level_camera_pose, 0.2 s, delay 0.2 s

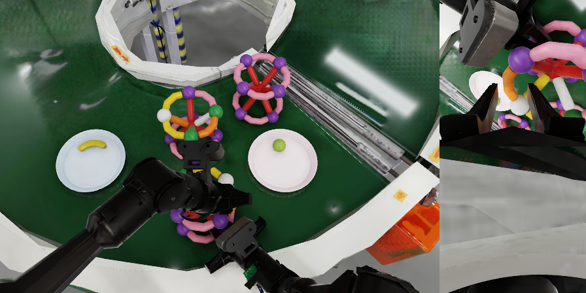R -22 797 193, -62 41 67, -76 -9 -64, 17. L 0 672 205, 35 92 18, -93 33 14, 37. Camera 838, -1 90 44, 100 1 0
R495699298438541567424491436017 L500668301535592518407533514037

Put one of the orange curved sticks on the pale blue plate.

R495699298438540567424491435000 L504674303536592518407534514035
